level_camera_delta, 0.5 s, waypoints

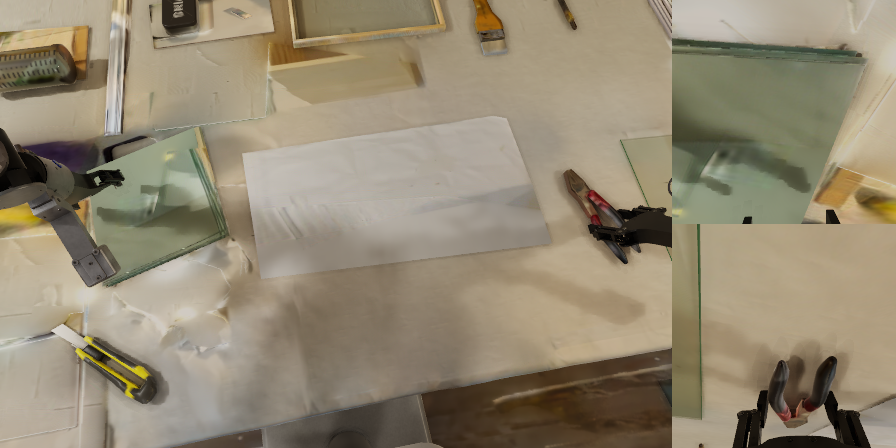R 455 681 271, -23 84 49, -90 1 -43, 53. L -417 653 316, -16 93 34, -87 4 -50, 70. Camera 700, -1 93 37, 100 1 0

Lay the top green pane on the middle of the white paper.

R499500501500500500518 L500500500500499499500
